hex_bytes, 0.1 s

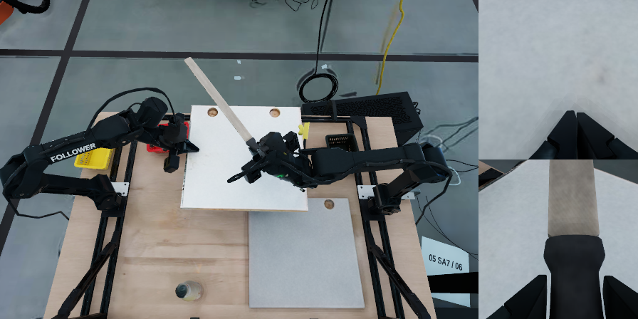R 46 736 367, -57 49 66, 77 4 63, 26. L -138 807 396, 77 64 0, 0 0 -100, 0. Camera 1025, 0 91 41, 100 0 0

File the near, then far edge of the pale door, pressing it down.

7F47738607D281182AFFF7FC800803800800800FFF
